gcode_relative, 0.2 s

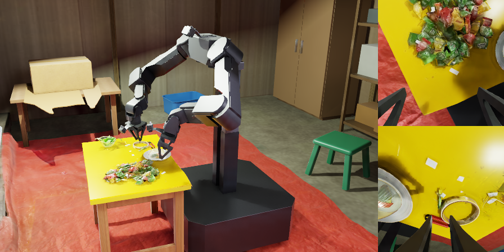R 450 -107 74, -12 -6 -99, 50 -87 -1, 23. L 410 213 126, 30 -14 -94, -43 -90 0, 99. Base. Camera 836 1691 807, -33 -88 -34, -94 35 0

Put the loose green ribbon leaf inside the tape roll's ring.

T1 G91 G1 X-4.6 Y1.4 Z-9.4 A0.8 B0.7 C-0.6 S24.2
T2 G91 G1 X0.4 Y0.4 Z0.9 A0.0 B0.0 C0.0 S100.0
